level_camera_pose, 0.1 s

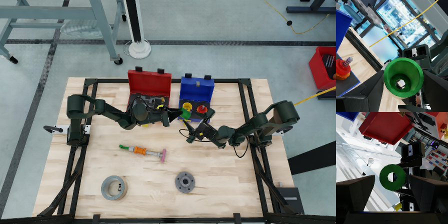R 104 841 379, -76 0 65, -57 50 -65, 55. L 60 826 396, 98 -4 20, 10 -75 -65, 39. Camera 1007, 1 90 43, 100 -1 0
R526710345424500565443550435055 L515707349598496520510425435039

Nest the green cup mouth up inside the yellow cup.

R528710343424500565443550435056 L514707349598498520512426434000
